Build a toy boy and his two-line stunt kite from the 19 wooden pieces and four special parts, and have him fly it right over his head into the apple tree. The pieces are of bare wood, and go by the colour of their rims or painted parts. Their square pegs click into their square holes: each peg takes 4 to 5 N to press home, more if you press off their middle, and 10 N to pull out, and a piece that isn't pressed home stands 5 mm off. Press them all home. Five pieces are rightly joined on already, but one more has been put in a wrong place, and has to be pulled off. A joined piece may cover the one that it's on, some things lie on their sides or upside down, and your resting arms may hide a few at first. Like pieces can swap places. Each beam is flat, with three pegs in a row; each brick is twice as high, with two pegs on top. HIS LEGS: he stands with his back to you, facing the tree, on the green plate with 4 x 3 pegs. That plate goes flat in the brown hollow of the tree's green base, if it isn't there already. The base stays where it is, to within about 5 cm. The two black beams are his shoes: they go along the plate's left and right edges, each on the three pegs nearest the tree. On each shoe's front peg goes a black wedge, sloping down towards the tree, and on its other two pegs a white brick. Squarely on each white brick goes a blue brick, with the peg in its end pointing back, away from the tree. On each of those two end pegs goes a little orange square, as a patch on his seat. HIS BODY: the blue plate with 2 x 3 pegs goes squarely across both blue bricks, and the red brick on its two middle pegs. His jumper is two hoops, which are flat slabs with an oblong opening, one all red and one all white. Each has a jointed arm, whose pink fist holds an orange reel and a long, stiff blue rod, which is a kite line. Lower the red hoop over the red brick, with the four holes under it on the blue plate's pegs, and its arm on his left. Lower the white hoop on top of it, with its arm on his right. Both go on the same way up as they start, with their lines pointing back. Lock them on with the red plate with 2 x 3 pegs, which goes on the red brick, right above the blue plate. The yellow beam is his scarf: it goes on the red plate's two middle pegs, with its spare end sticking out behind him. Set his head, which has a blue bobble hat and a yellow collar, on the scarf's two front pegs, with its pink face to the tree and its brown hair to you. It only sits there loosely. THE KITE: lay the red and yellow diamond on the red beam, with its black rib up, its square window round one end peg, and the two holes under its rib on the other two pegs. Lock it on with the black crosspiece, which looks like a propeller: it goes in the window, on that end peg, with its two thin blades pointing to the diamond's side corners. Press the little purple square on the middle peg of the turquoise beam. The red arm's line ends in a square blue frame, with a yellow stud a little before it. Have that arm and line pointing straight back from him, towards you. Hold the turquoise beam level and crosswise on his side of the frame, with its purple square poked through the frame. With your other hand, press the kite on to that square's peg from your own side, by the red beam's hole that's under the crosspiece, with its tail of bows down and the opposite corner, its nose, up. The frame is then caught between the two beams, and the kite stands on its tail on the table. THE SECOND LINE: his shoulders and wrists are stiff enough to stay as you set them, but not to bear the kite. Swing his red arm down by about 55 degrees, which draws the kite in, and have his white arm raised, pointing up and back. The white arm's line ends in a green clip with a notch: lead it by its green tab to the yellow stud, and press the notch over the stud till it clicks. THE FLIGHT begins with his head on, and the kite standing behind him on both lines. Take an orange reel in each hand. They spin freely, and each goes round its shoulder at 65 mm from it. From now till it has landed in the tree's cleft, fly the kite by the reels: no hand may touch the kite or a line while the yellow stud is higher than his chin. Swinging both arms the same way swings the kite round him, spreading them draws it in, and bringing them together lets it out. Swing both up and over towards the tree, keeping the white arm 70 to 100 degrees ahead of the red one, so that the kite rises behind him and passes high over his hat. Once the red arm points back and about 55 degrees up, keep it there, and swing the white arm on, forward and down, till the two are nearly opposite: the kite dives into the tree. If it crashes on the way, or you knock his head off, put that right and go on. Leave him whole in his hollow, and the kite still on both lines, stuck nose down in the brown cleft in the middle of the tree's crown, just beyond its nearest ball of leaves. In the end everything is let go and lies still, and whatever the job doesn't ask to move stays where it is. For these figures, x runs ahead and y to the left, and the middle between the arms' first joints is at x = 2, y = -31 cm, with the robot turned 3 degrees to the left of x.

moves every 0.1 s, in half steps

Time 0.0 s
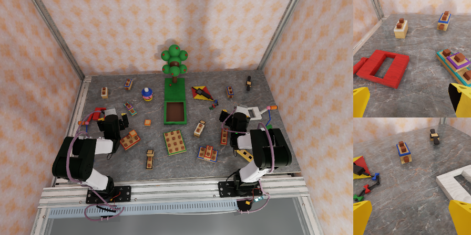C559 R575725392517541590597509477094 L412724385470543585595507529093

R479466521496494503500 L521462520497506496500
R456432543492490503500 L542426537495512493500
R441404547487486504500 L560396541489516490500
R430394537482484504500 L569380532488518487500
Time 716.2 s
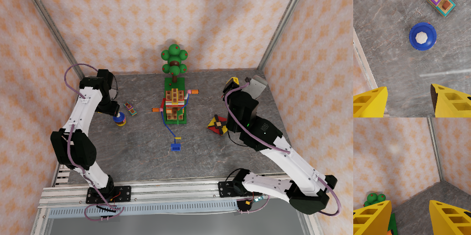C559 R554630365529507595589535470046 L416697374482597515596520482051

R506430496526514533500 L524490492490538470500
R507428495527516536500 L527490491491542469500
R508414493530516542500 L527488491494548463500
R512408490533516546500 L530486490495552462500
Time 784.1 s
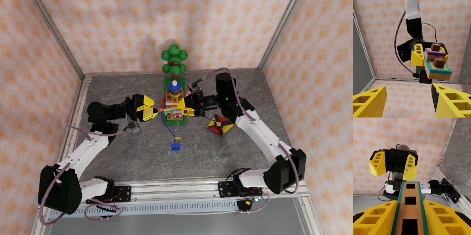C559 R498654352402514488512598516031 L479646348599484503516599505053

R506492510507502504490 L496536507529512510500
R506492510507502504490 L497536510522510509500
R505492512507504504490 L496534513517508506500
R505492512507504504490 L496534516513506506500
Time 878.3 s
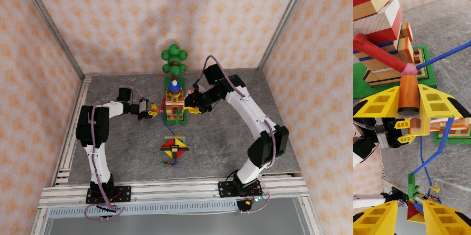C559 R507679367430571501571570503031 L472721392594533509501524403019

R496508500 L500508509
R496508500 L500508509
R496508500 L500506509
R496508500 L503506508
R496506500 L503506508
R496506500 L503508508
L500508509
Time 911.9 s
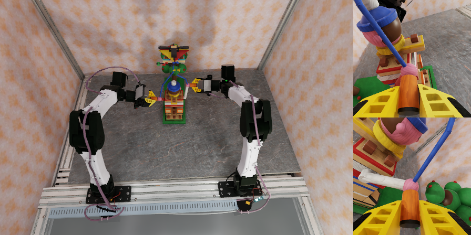C559 R517695416406525523498429570019 L472696394593534510501524403019

R501518521510502498500 L498494513506502496500
R504522520510502498500 L498494513506502496500
R504532515505502498500 L498494513506502496500
R504542511502502496500 L498494513506502496500
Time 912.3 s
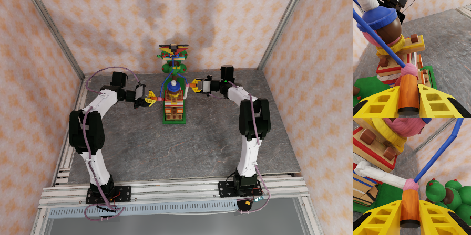C559 R517698418406524524498427569019 L472696394593534510501524403019

R503544508 L498494513506502496500
R504544506 L498494513504502497500
R504542502 L500496509
R503542499 L500498504
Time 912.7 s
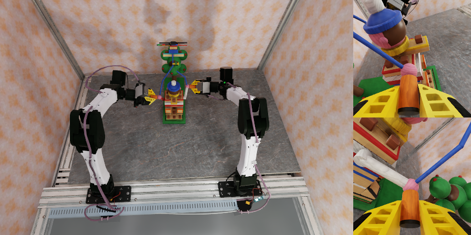C559 R517702419406525524498428569019 L471695395594534510501526404019

R504542497
R503542495
R504542493
R502542492
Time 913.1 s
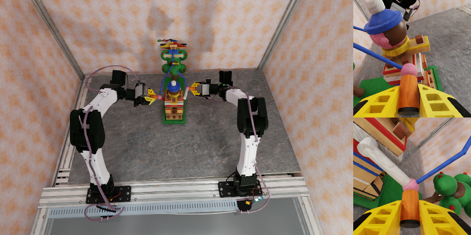C559 R517707419406526524498428570019 L471695396594533510501527404019

R503538490
R503534490
R502530487 L501502498
R502526487507498499500
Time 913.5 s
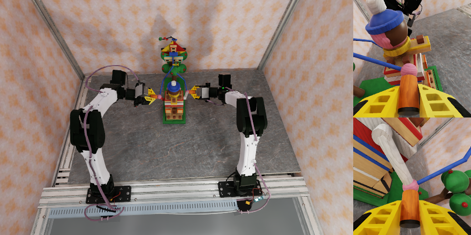C559 R517712417407527524498431572019 L472695396594533510501527404019

R502522487509498500500
R501518489511498501500
R501496489514500503500
R501474489516500504500 L501500498
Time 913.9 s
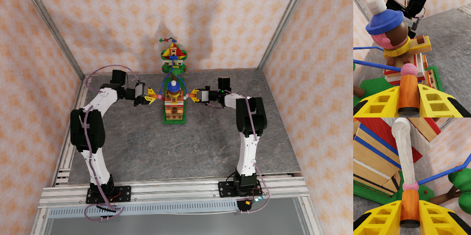C559 R518716415407527523498432573019 L471695396594533510501527404019

R501472489516500504500
R501468494519500503500
R501466494519500503500 L501500498
R501470489514500503500 L500500500
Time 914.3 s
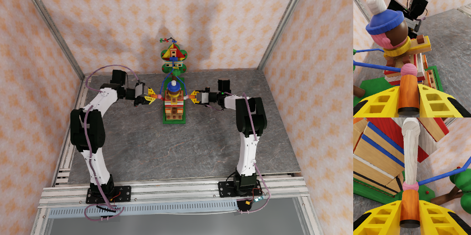C559 R517718414406526523498430572019 L472695396594533510501527404019

R502472487513500502500
R503474486511502501500
R501474485511502501500
R502476483508500502500
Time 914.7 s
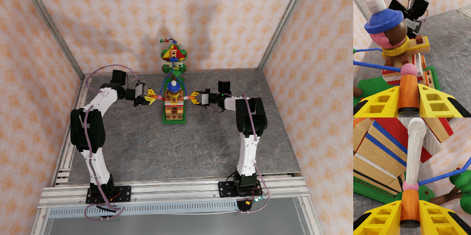C559 R518718413406526524499429570019 L472695396594533509501525403019

R503474486508500502500
R502474487
R502482487504500502500 L501498503
R502488487502500501500 L504498502
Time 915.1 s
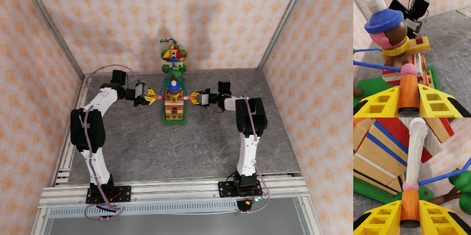C559 R518718413406525525499428569019 L472695396594533509501525403019

R502494487499500502500 L504498502503502499500
R502500487 L504498500
R502504487496500500500 L506498501
R502510487 L506498501
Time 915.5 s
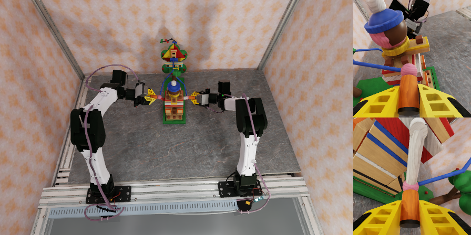C559 R518718413406525525499428569019 L472695396594533509501524403019

R502510487 L507498499
R502510487 L506498501
R502510487 L506498501
R502510487 L504498500
R502510487 L506498501
R502508487494500499500 L506498501
R501506489493500501500 L506498501
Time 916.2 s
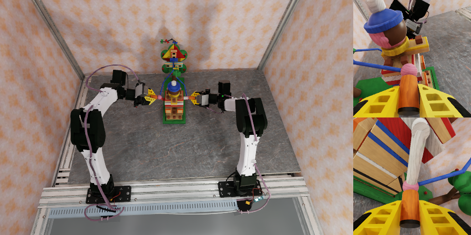C559 R518718413406524525499427568019 L472695395594533509500524403019

R501506489494500499500 L505498503
R501506489494500499500 L505498503
R501506489494500499500 L505498503
R503506490494500499500 L505498503
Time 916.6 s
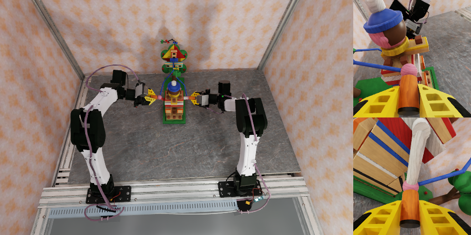C559 R518719413406524525499427568019 L472695395594533508500524403019

R503506490494500499500 L505498503506500501500
R500506491494500499500 L505498503506500501500
R501506489494500499500 L503498504
R501506489494500499500 L502498505
R502506492492500498500 L503498504506500501500
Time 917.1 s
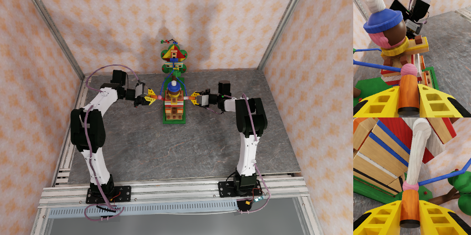C559 R518719413406524526499426567019 L472695395594533508500524403019

R502506492492500498500 L503498504
R502506492492500498500 L503498504
R502506492492500498536 L503498504506500501536
R500506491491500500536 L503498504506500501536
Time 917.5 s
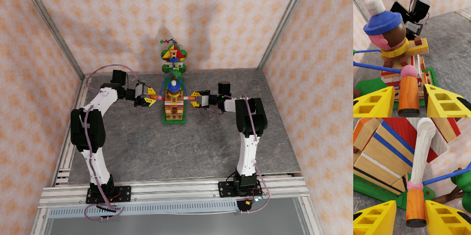C559 R518721411407526524499430571044 L472694395594532508500524403044

R500498496496500500521 L502500505505500503521
R498482508506500501500 L500502504
R499480511508500502500 L498504504
R499478511508500502500 L499508502
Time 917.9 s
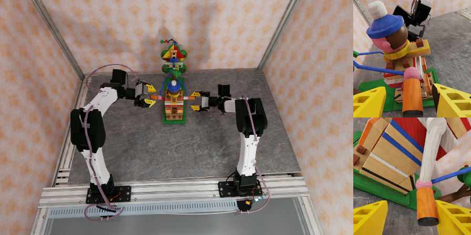C559 R518722410407527523499432573055 L472693396594532509500526403054

R518474504508500502500 L480502499
R536470500508500502500 L462496496
R554466495509500500500 L448490492
R568460494509500500500 L435494488494498504500
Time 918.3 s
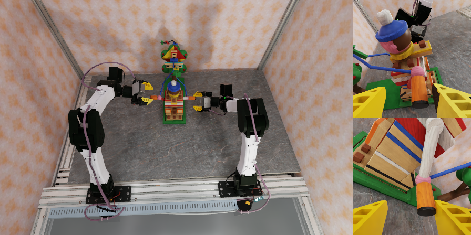C559 R522722409406527523499432574055 L468689397595531510500531405054

R566450493509500500500 L439494483491500504500
R555440492512498499500 L449494477487502503500
R546428494515498501500 L455488473487504503500
R540418495518496500500 L456484471486502502500
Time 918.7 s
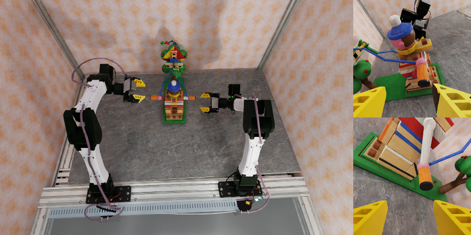C559 R530721406407528523500436577055 L460685397594531511501532405054

R542412501520496501500 L454482471485502504500
R545408504522496500500 L454480471485502504500
R532420507522496500500 L470494471483502503500
R518432509522498500500 L484508470481502502500
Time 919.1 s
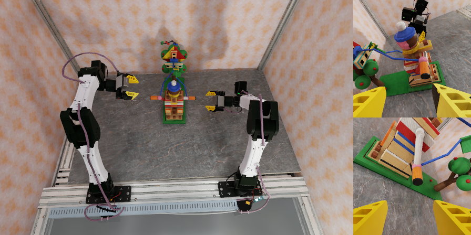C559 R537715405407528523500436577055 L453679397594532512501534406054

R506442510520496501500 L496518471481504502500
R504446513520498501500 L497518479484502501500
R504446515522498500500 L497518483486502502500
R504444520524498501500 L496516485486502502500
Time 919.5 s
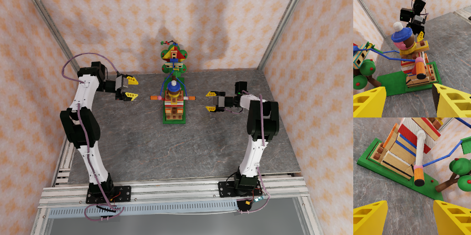C559 R537715404407528522499437577055 L453679396594532511500532405054

R504444520524498501500 L498516486486500502500
R504444520522498500500 L498516486486500502500
R505446521522500500500 L498516486487500500500
R505446521522500500500 L498516486487500500500
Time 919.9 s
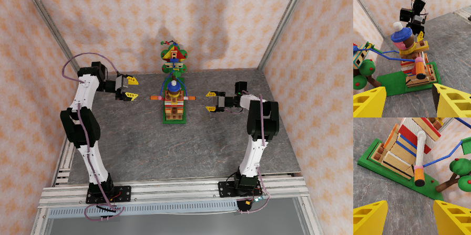C559 R537715404406528522499437577055 L453679396594532511500532405054

R505444521524500501500 L498516486487500500500
R505444521524500501500 L496516485486500502500
R505446521522500500500 L496516485486500502500
R504446520522500500500 L496518485486500502500
R500500500500500500500 L500500500500500500500
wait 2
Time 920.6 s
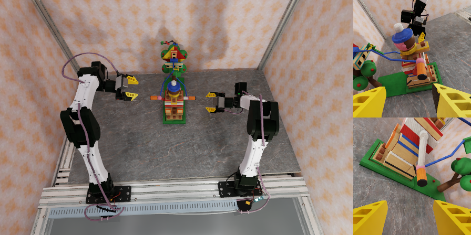C559 R537716403406528521499438579055 L453679396594531511500533406054

R501490507 L499504497
R502488510507500499500 L500504496
R505460522518500500500 L497514487489500504500
R506436532530500499500 L496520480482500504500
R505434534531500500500 L496522480482500504500
R507418539538500499500 L495528475478500505500
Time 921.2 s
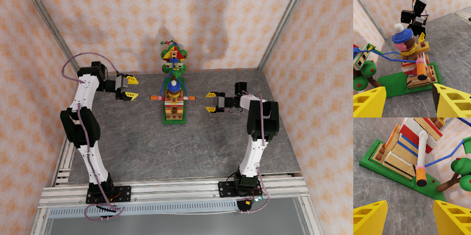C559 R537715403406528521499438578055 L453679396595531511500533406054

R510406543542500501500 L494532472475500505500
R509398545545498500500 L492536471472500506500
R510396543545498500500 L492538471472500506500
R510412534538500499500 L493536474476500508500
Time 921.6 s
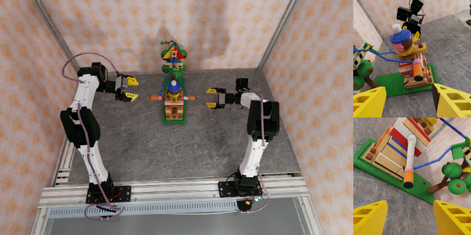C559 R537710407406526523499431573055 L453679394595531509500529404054

R508428524533500501500 L491536478479500507500
R507438521530500499500 L492536480479500507500
R508442520527500500500 L492536480480500508500
R508450515522500500500 L493534483483500507500
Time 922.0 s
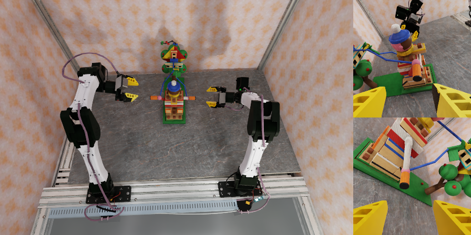C559 R537709407406526524499430571055 L453679394595531509500528404054

R507458513520500501500 L492532485486500506500
R506462510518500500500 L493530487486500506500
R505468507515500501500 L494528490488500505500
R505474507512500499500 L494526490488500505500
R504480504509500500500 L495524493490500506500
R505482503509500500500 L495524493491500504500
R504480504509500500500 L495524493491500504500
R504480504509500500500 L495524493491500504500
R506478505512500499500 L495524493491500504500
R504478506512500499500 L495524493491500504500
R505478507512500499500 L495522493491500504500
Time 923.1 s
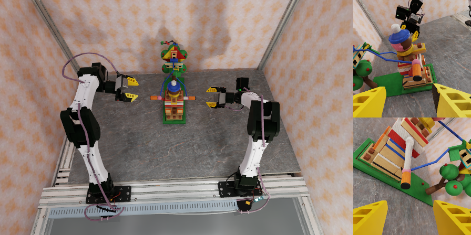C559 R537709407406526523499430572055 L453679394595531509500529404054

R505478507512500499500 L495522493491500504500
R505478507512500499500 L495518493491498504500
R505478507512500499500 L495514493491498504500
R505478507512500499500 L496512494492498503500
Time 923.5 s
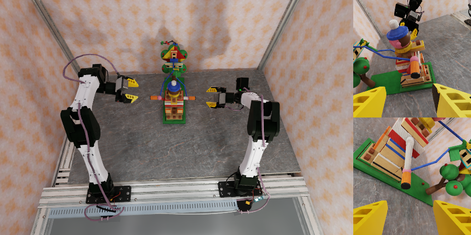C559 R537709407406526523499430572055 L453681394594532508499527404054

R505478507512500499500 L496506494
R505478507511502501500 L496506494
R505478507511502501500 L497504496
R504478506509502500500 L497502496
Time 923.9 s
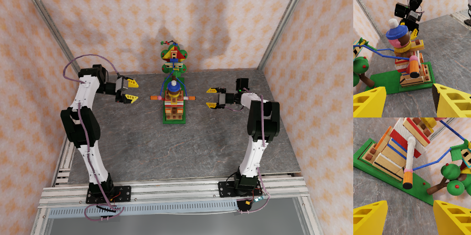C559 R537710406406526523499431572055 L453682394594532508499526404054

R504474509512500499500 L497502496
R505472512513500500500 L497502496
R505472512512500499500 L497502496
R505472512513502500500 L497502496
R505470512513502500500 L497500496
R505472512512502499500 L499498497
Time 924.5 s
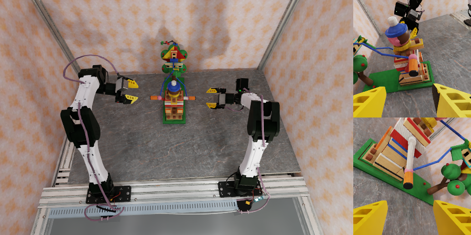C559 R537710406406526523499431572055 L452682394594533508500525403054

R505472512512500499500 L499496497
R505472512512500499500 L501494498
R505472512513500500500 L501494498
R505470512513502500500 L501494498
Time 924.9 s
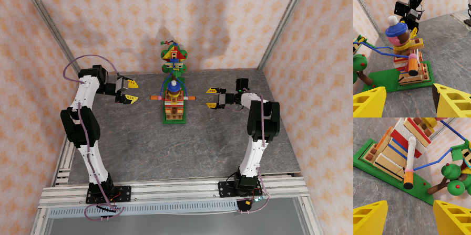C559 R537710406406526523499431572055 L452683393594533508500524403054

R505470512513502500500 L501494498
R505472512512502499500 L501494498
R505472512512502499500 L501494498
R505472512513502500500 L501494498
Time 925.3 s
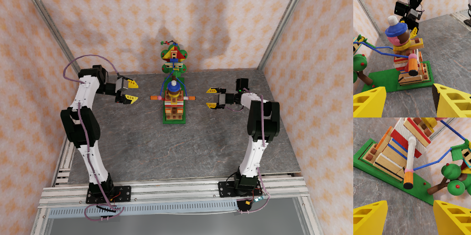C559 R537710406406526523499431572055 L452683393594533508500524403054

R505472512512502499500 L501494498
R505472512512502499500 L501494498
R505472512513500500500 L501494498
R505472512512500499500 L501494498
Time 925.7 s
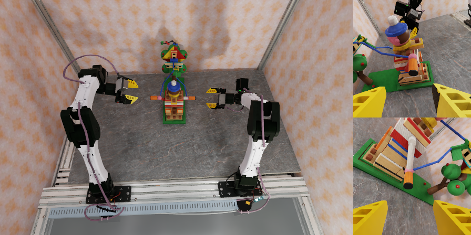C559 R537710406406526523499431572055 L452683393594533508500524403054

R505472512512502499500 L501494498
R505470512513502500500 L501494498
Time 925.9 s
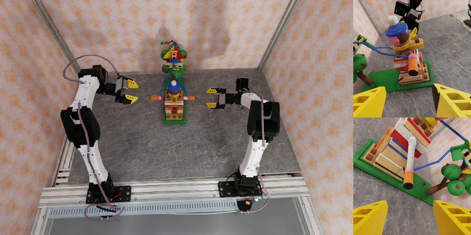C559 R537710406406526523499431572055 L452683393594533508500524403054

done
